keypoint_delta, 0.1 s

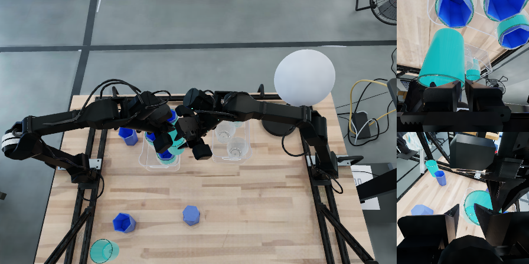R -67 762 326, -67 70 -24, -37 -4 93, 27. L -96 771 386, 63 75 21, -36 5 93, 5. Camera 1018, -1 90 43, 100 1 0

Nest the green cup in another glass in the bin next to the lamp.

R496504499502499495499499504 L500500500502500495498500505
